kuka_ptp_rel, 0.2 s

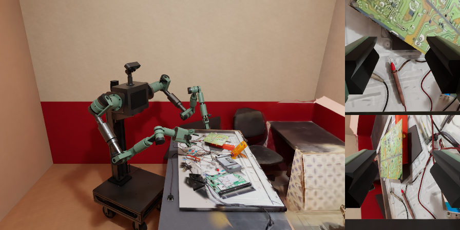R joints 134 -80 -82 -85 60 79 40, 700 -98 160, 44 78 -43, -1 -48 -88, 50. L joints 29 92 -75 -96 -28 119 -84, 666 199 132, 36 -26 -90, 46 -79 41, 45. Torso joints 640. Base. Head 0 40. Camera 1277 -1438 874, -47 81 -34, 87 50 0

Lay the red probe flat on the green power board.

R: GRIP(51.9)
L: PTP_REL {A1 -1.39, A2 1.93, A3 2.48, A4 1.10, A5 1.43, A6 2.42, A7 -2.82}
L: GRIP(39.9)
